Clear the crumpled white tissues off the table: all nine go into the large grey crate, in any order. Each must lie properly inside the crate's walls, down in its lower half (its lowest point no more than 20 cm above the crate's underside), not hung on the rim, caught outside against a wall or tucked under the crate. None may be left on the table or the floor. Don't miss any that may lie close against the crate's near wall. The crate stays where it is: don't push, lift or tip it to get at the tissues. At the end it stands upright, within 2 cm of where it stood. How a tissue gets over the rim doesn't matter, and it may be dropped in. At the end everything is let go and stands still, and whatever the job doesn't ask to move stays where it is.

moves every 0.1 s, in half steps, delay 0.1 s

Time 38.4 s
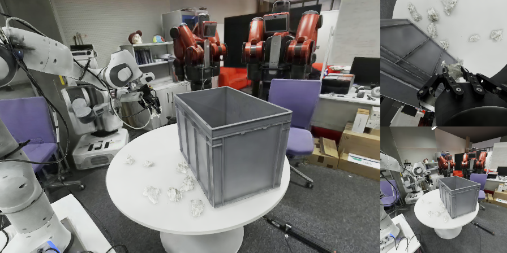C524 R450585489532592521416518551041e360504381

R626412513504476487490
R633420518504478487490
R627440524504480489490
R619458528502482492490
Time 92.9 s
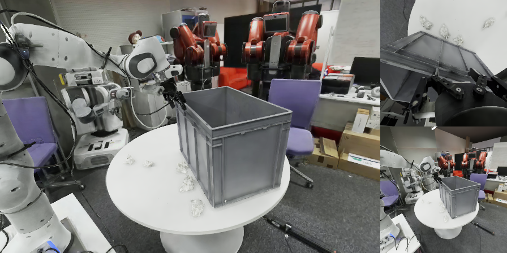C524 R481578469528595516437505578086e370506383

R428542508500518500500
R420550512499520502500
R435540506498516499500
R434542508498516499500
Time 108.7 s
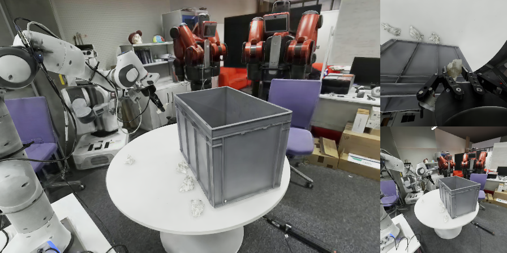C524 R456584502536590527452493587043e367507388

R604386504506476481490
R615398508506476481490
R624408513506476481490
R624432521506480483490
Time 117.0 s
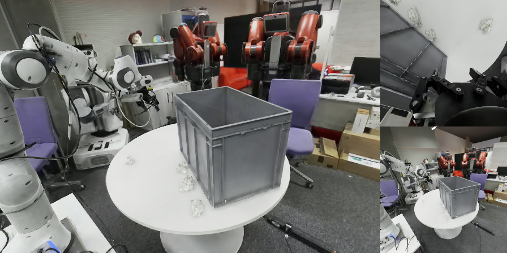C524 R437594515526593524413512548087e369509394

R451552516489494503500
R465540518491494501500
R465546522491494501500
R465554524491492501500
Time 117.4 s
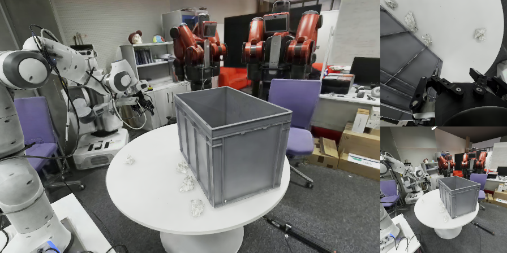C524 R428601515522595520410512543087e368509395

R458564526491490503500
R471552526493492502500
R470556528493492502500
R468558527491490503500
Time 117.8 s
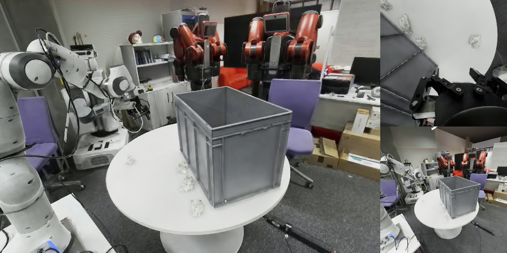C524 R419609515518597516408511538087e368510398

R459566529491488503500
R470554528493490502500
R467556529493490502500
R467560529492488504500
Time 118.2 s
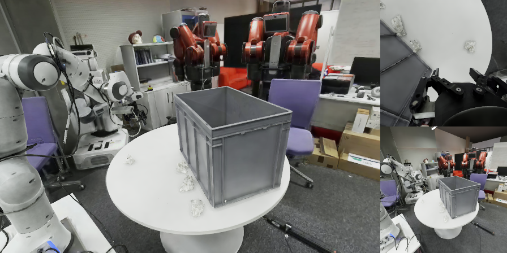C524 R412617516514598512406509533087e369512401

R459568531492488504500
R472556529495490503500
R469560530495490503500
R467564531495490503500
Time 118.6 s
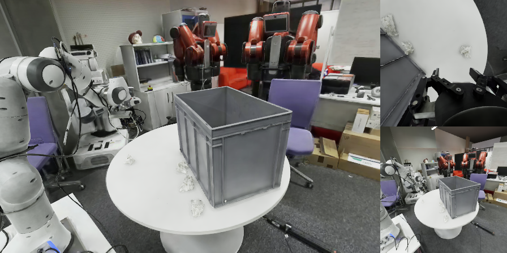C524 R404626517510599509404507527087e370514405

R460572533494488504500
R472560533497490503500
R472564535497492501500
R473568539499492502500
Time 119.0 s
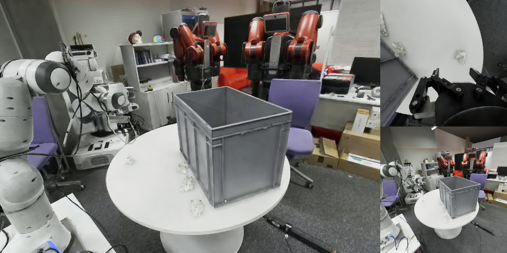C524 R396634517506600504403505522087e372517409

R465578543499490504500
R476564543499492502500
R475570544499492502500
R477574545500492500500
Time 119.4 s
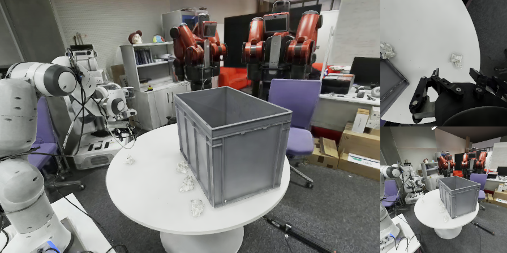C524 R390643517503600501402502518087e373520414

R473580546500492500500
R479570546502494501500
R488566544
R497560543504498499500
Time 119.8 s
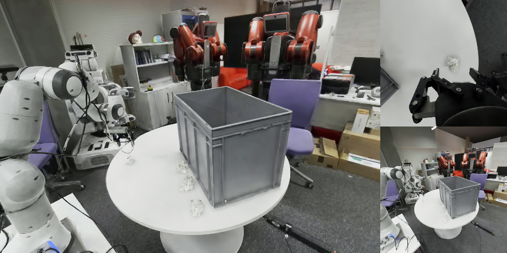C524 R384653518500600499401500514087e374524418

R502554540
R504550539
R504546539
R507540538503500497500
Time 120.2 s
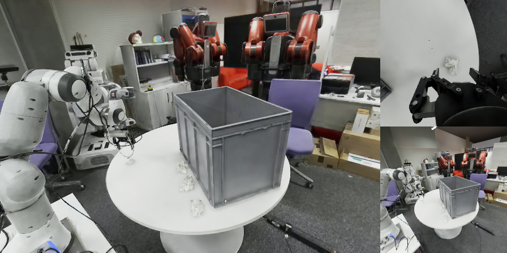C524 R382659519499600499401499513087e375527421

R507536538
R509534539504502495500
R509534537504502495500
R509536537504502495500
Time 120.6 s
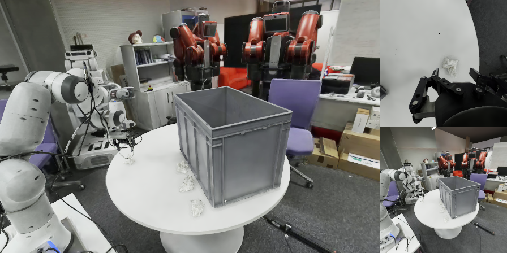C524 R380662519498600498401498512087e376529423

R512530535504502495500
R514526536504502493500
R516522535504502493500
R516518535504504493500
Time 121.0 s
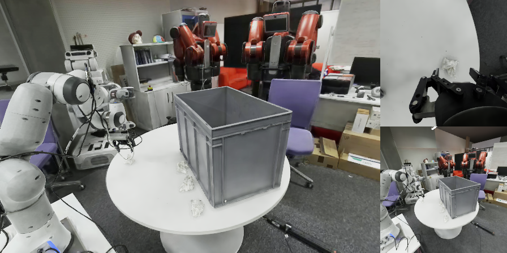C524 R380664519498600498401498511087e376530424

R517518533504504493500
R517518533504504493500
R512518529504504495500
R506514521
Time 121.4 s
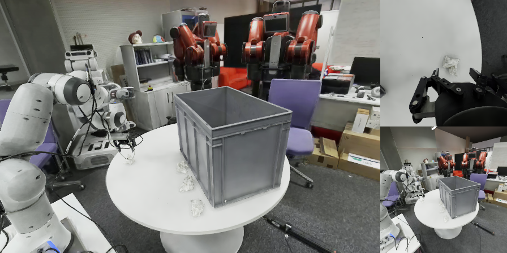C524 R381665521500600499401500512087e376531425

R503508511
R503500503
R503494499
R501492496
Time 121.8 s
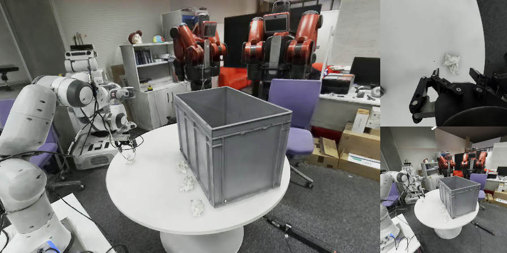C524 R381667524501600500401500513087e376534427

R500494494
R500494494
R500494494
R500494494
R500494494
R500494494
R500494494
R500496494
R499496491
R499498491
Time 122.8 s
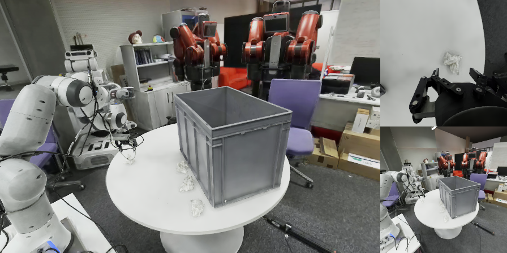C524 R382666524501600500401501513087e376533427

R499500491
R500500494
hold
hold
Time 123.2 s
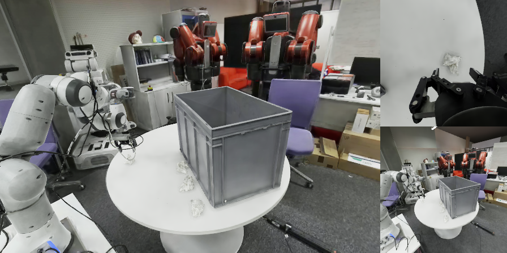C524 R382666523501600500401501513087e376533427

hold
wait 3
R499508504499502502500
R498516506499506502500
R500524506500510500500
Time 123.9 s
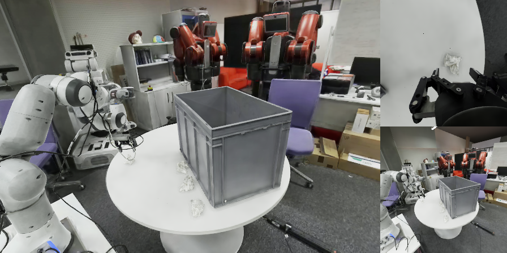C524 R382666523501600500401501513087e376533427

R499526508500510500500
R501534509502508501500
R502540513502508501500
R501546515502508501500
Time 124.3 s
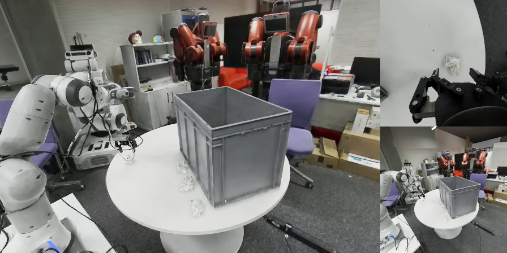C524 R382667522501600499402501517087e376533427

R501544517502508501500
R498544518
R500544521
R500544521
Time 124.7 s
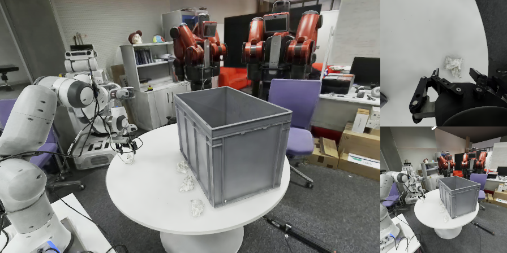C524 R382671522500600499402500521087e377535428

R501542523
R501544523
R503546524
R502546526
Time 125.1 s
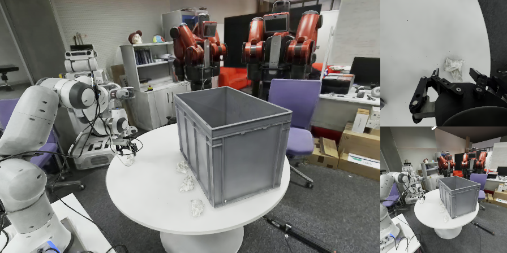C524 R382674521500600499402500521087e377536429

R504544527
R503542528
R503542528
R504542527
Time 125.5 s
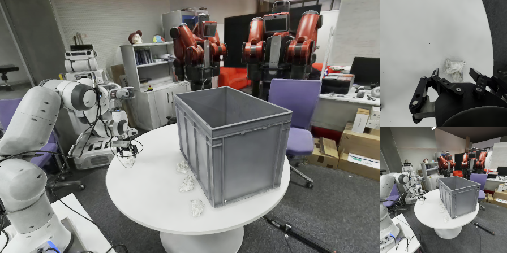C524 R382677521499600499402500521087e377538431

R504542527
R504540527
R504534527
R502530526
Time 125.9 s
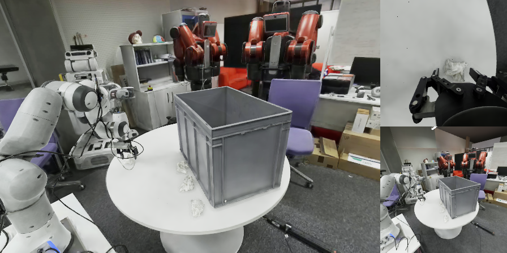C524 R382680521499600499402500521087e378540432

R502526526
R503524524
R505522525
R505522525
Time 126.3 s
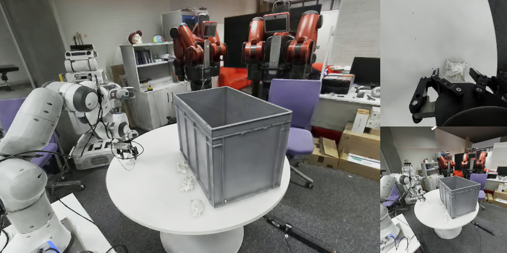C524 R382681522499600499402500521087e378541432

R503522522
R501516515
R501510509
hold
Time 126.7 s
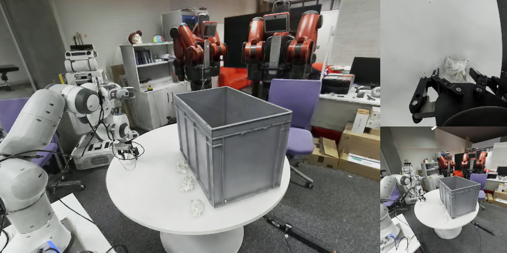C524 R382684524500600500402500521087e377543434

R502496501
R501492496
R499494496
R498494493
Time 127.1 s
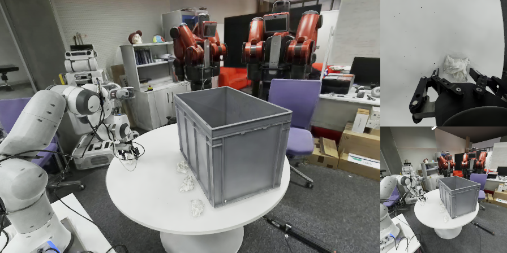C524 R382684525500600501402500521087e377544435

R498494493
R498494493
R498494493
R498494493
R498494493
R498494493
R498494493
R498496493
R497498495
R499498496
hold
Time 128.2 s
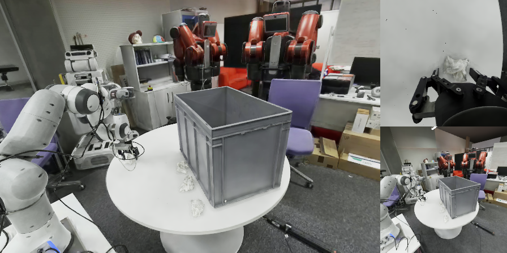C524 R382684525501600500402500521087e377543434

hold
hold
hold
R500502500500500500460
R500502500500500500460
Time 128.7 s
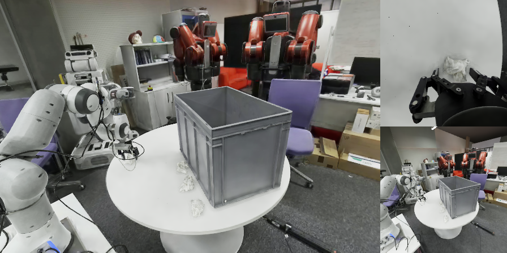C524 R382684524501600500402501521085e377543434

R500502500500500500460
R501502503500500500460
R501502503500500500460
R501502503500500500460
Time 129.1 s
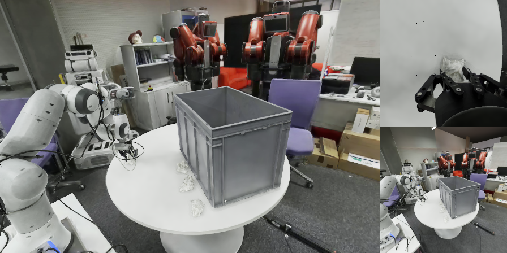C524 R382684524501600500402501521053e377543434

R501502503500500500460
R501502503
R501502503
R501502503
R501502503
R501502503
R501502503
R501502503
R501502503
R504476501
R506450502
R515410501
R522376497
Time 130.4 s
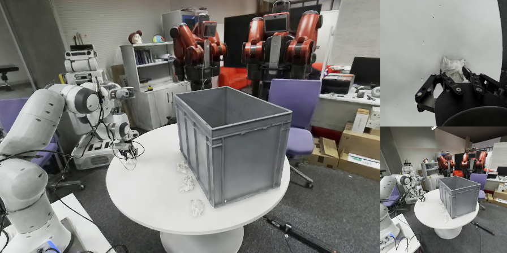C524 R383681525501600501402501522053e377542433

R534352492503502499490
R542342488505504497490
R546346481508506496490
R546352475508506494490
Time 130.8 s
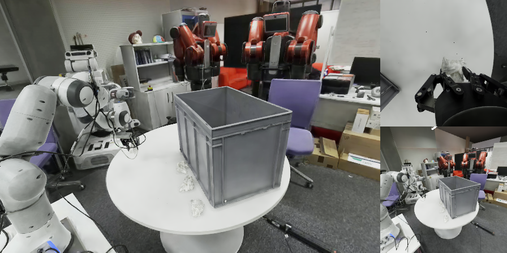C524 R391662527505600503403504525053e377533426

R548358474510506495490
R553362473512508495490
R559364475513508494490
R563366474514510494490
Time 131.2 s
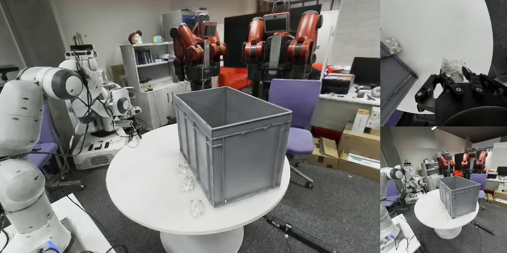C524 R402640527512599509405508530053e374523417

R564368477515510492490
R568370478516510490490
R570372478518510491490
R572372479518512491490
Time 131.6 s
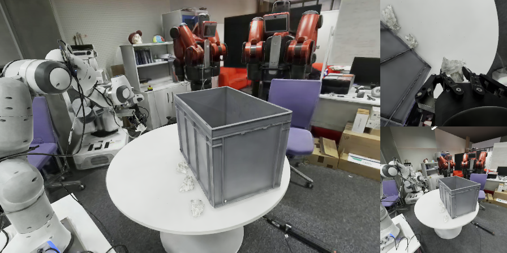C524 R414620526519597516408512537053e372516408

R574374480520512492490
R574374484520512490490
R580376488522512490490
R583376495524512491490
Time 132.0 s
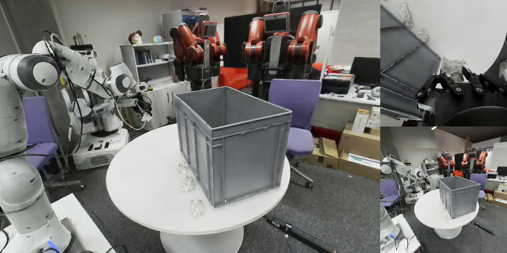C524 R428601523527593523412515545053e370512400

R592380500524512491490
R596382502526512492490
R601388505526510492490
R605392507526510492490
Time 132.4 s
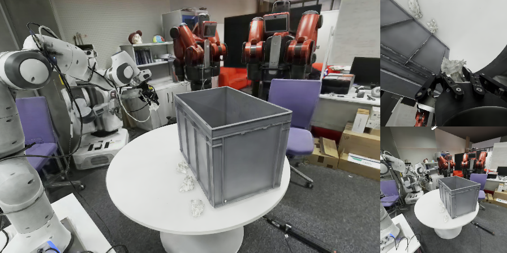C524 R443584521536588530417515554053e369510396

R611398507526508492490
R615404508526506492490
R608422510523504495490
R601438514518502495490
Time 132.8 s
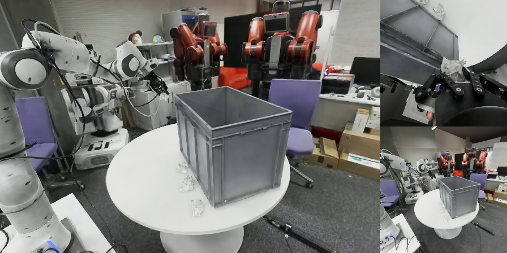C524 R460569519544582537422514561053e371510394

R594452520516500497490
R569470528513496498490
R572476530513496498490
R579478530513496498490
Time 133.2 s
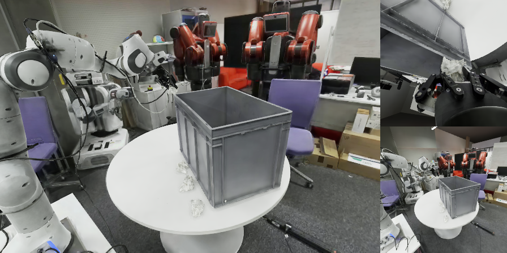C524 R473562518547579540425512565053e375511395

R593474526514498496490
R576478525512496495490
R581484524512496495490
R584488525511496497490
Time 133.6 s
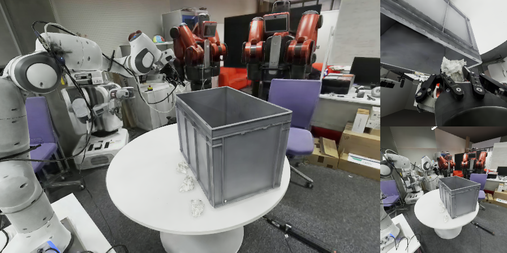C524 R484559517549576542427511567053e379513397

R595488524513496498490
R578490525511496497490
R576496527509496497490
R567500528508494496490
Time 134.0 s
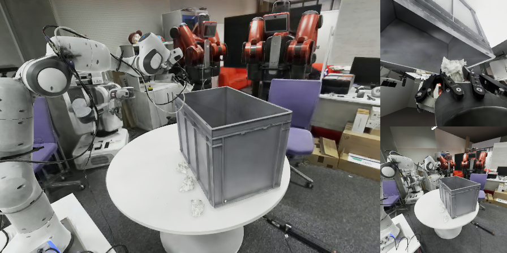C524 R496558517551574544428509569053e385517400

R560500528507494498490
R557498525507494498490
R544496525507494498490
R536498524506492500490
